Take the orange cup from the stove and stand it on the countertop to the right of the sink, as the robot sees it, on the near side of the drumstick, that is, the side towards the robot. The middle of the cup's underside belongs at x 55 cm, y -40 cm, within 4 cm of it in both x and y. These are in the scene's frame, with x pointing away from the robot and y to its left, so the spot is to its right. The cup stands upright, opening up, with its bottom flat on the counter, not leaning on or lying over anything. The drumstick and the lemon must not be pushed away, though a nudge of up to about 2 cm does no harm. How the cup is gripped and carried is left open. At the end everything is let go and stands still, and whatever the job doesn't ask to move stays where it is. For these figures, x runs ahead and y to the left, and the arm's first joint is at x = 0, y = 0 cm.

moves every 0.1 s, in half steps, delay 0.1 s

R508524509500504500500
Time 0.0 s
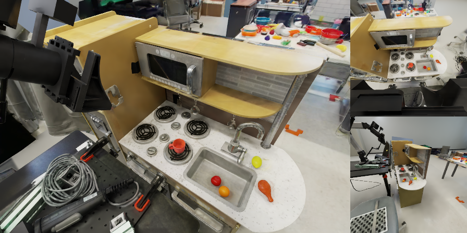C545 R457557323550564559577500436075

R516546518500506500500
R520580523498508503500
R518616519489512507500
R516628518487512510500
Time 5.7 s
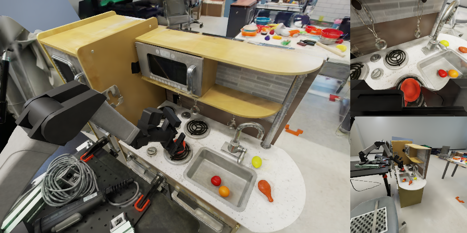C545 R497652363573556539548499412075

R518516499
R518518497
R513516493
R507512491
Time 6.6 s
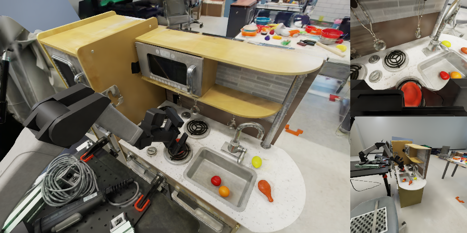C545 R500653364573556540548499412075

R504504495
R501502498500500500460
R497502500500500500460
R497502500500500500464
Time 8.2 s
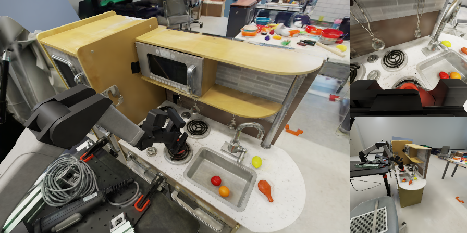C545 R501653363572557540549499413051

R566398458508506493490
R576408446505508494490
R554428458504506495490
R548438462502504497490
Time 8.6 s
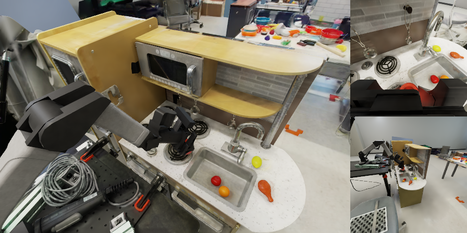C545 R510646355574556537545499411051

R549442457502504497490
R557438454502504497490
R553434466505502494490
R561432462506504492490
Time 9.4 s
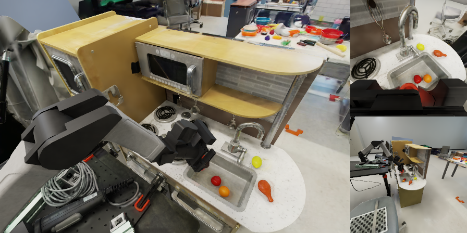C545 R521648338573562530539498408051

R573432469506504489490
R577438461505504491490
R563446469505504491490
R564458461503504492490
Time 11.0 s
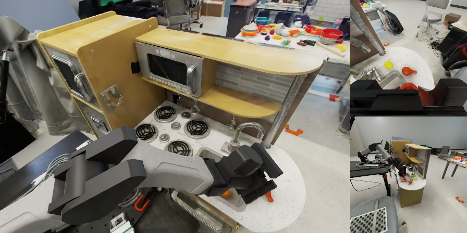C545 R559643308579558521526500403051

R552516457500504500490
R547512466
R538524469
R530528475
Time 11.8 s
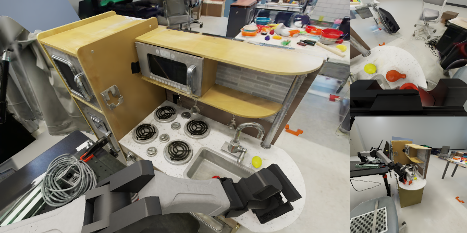C545 R569653299579559518523499403051

R512504494
R511502493
R511500493
R511504493
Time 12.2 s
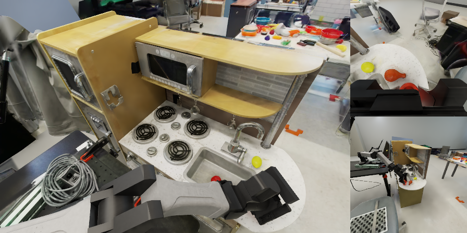C545 R569657299579559519523499403051

R508502493
R506502492
R505506491
R503506492500502500524
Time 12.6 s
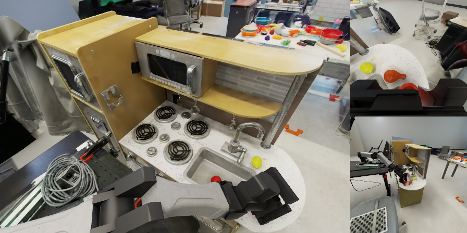C545 R570658300579558519523499403051

R502506491499502502524
R500506490499502502522
R502502491
R505494494
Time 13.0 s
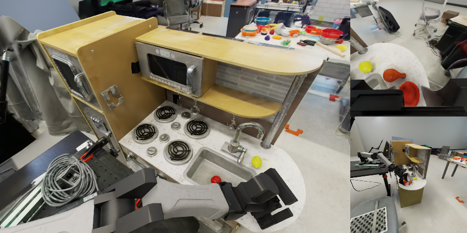C545 R570659299579558519523499403075

R506492492
R506492492
R505494494
R504494495
R503496500
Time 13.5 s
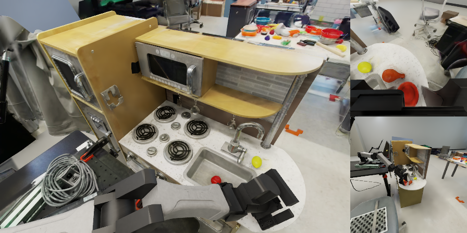C545 R570659299579558518523499403075

R502496501
R502496501
hold
R512458504502500494500
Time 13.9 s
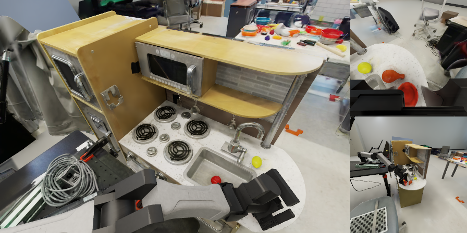C545 R570659299579558518523499403075

R522418507504500488500
R494408501503500490500
R471400495503500492500
R471398495503500492500
R474404494503500492500
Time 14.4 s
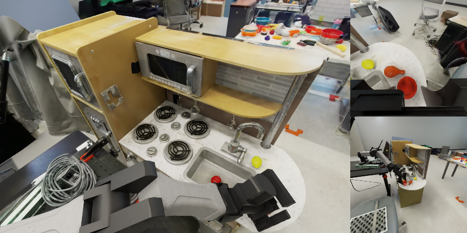C545 R565656297579559518523499403075

R474422494502500494500
R469438494
R474446494501500498500
R480446497
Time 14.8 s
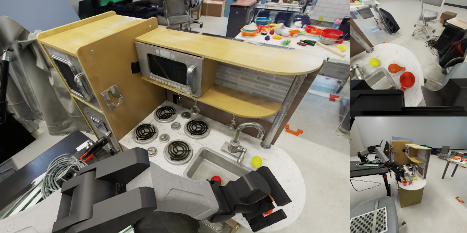C545 R559650296579559518523499403075

R490440500502500494500
R494436501502500491500
R497436500502500491500
R496438502503500492500
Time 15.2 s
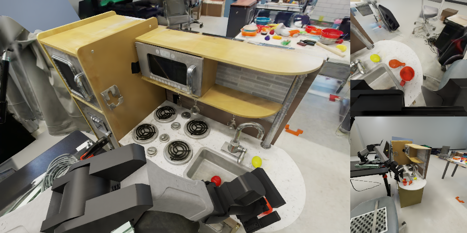C545 R555650295577561518523499403075

R494440501503500492500
R499442502503500492500
R503444502503500492500
R508444503502500491500
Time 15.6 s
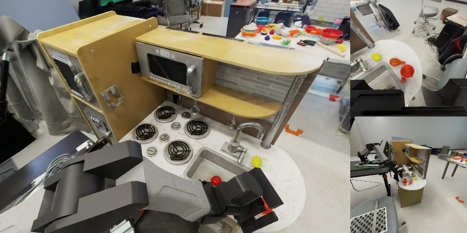C545 R553649294577562518523499403075

R509446505502500491500
R509446505502500491500
R509446505502500491500
R511450506502500491500
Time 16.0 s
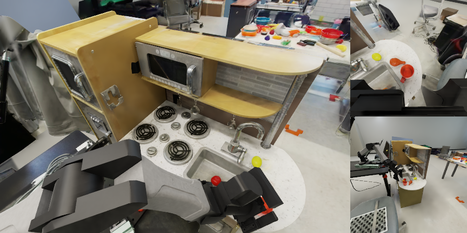C545 R553648294577561518523499403075

R511462506503500492500
R503484502
R494506501
R490516500
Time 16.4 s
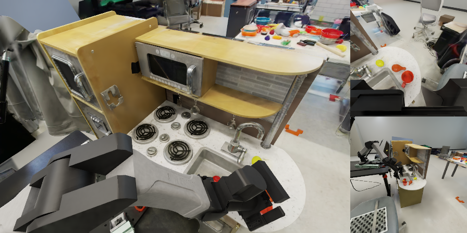C545 R555640295580557518523499403075

R494512501
R497510500
R498510499
R497508500
R497508500
R498508499
R498508499
R497508500
R497508500
R498508499
R498508499
R497508500
R497508500
R498508499
R498506499
R497506500
R497506500
R498506499
R498506499
R498506499
R498506499
R500504500
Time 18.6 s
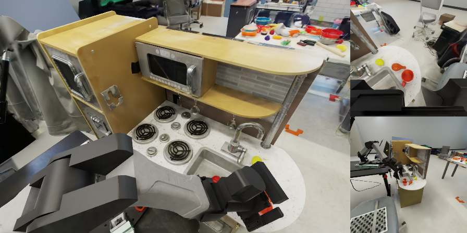C545 R555641294580558518523500403075

R500504500
hold
hold
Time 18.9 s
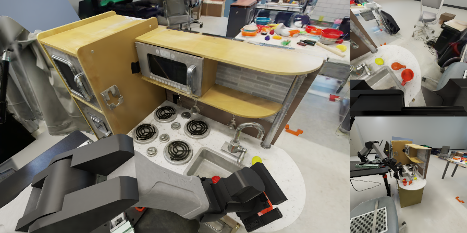C545 R554642294579558518523500403075

done
